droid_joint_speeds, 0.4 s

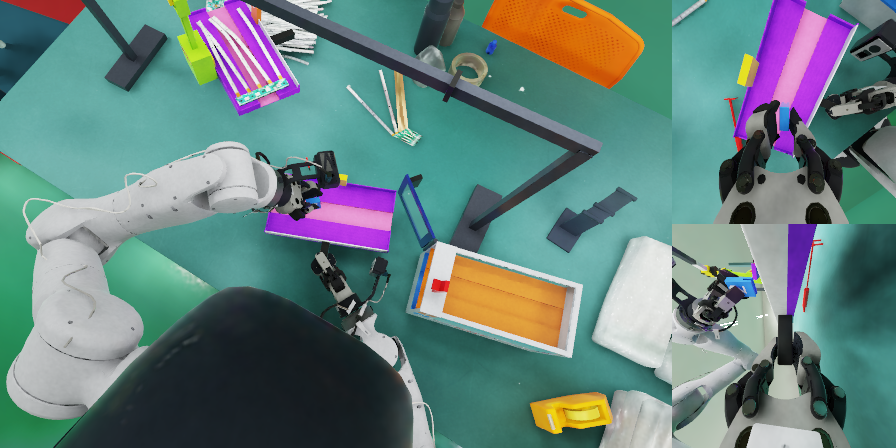R joints 96 65 -140 -94 14 -16 13, 299 97 89, 46 89 0, 0 0 -100, 19. L joints 62 -41 -63 -124 32 -1 -77, 381 165 177, 34 -36 -87, -72 -70 1, 12. Camera 198 -7 982, 20 12 -97, 52 -85 0

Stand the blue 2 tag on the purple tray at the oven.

[0.00, 0.00, 0.00, 0.00, 0.00, 0.00, 0.00, 1.00, 0.09, 0.42, 0.06, -0.17, -0.30, -0.52, 0.30, 1.00]
